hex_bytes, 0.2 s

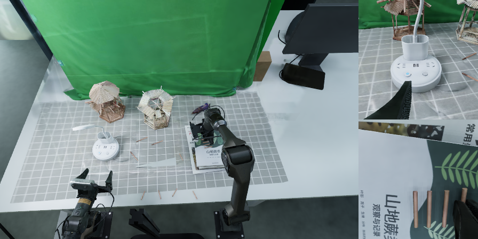R 162 969 499, 0 100 0, -21 0 98, 3. L -332 885 281, 8 28 96, 100 1 -9, 100. Camera 1025, 2 84 54, 100 -2 0

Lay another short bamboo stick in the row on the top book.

8017FA80E806806809D2A800800800800800800000
